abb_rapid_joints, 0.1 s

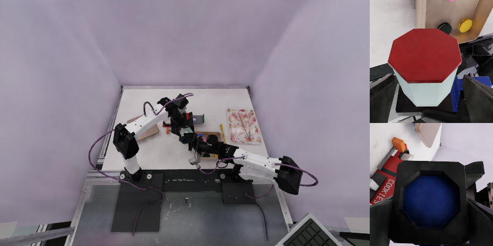R joints 58 58 26 8 -12 -103, 184 -12 180, 31 87 -39, -1 42 91, 76. L joints -43 103 97 -67 18 -50, 220 -3 191, -1 -42 -91, 7 -91 41, 86. Camera -164 14 945, 51 -1 -86, 0 -100 1
T_ROB_R: MoveAbsJ [57.6,57.7,26.0,8.0,-12.4,-102.9], vmax, fine, tool0;
T_ROB_R: g_MoveTo 76.1;
T_ROB_L: MoveAbsJ [-42.9,103.2,96.6,-66.8,18.0,-49.6], vmax, fine, tool0;
T_ROB_L: g_MoveTo 85.9;

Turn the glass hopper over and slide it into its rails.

T_ROB_R: MoveAbsJ [57.5,57.8,26.2,7.7,-12.5,-102.8], vmax, fine, tool0;
T_ROB_R: g_MoveTo 64.7;
T_ROB_L: MoveAbsJ [-43.9,102.8,93.8,-64.2,17.1,-50.3], vmax, fine, tool0;
T_ROB_L: g_MoveTo 86.2;
